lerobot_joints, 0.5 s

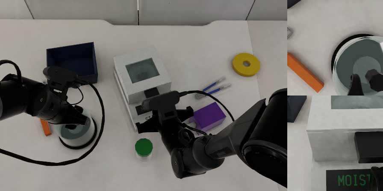R joints 52 120 -40 42 -51 -13, 327 -19 77, 81 30 -51, 34 -94 -1, 0. L joints -20 91 -40 0 26 0, 279 197 104, 25 -9 -96, -34 -94 0, 45. Camera 3 7 713, 49 1 -87, 1 -100 0
{"right_j1.pos": 51.6, "right_j2.pos": 120.4, "right_j3.pos": -39.9, "right_j4.pos": 42.2, "right_j5.pos": -51.2, "right_j6.pos": -13.3, "right_grip.pos": 0, "left_j1.pos": -19.9, "left_j2.pos": 90.8, "left_j3.pos": -39.7, "left_j4.pos": -0.2, "left_j5.pos": 26.0, "left_j6.pos": 0.3, "left_grip.pos": 45}

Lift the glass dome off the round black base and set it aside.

{"right_j1.pos": 49.2, "right_j2.pos": 114.2, "right_j3.pos": -44.4, "right_j4.pos": 44.9, "right_j5.pos": -44.1, "right_j6.pos": -22.7, "right_grip.pos": 0, "left_j1.pos": -20.0, "left_j2.pos": 94.1, "left_j3.pos": -38.8, "left_j4.pos": -0.2, "left_j5.pos": 22.3, "left_j6.pos": -0.2, "left_grip.pos": 29}
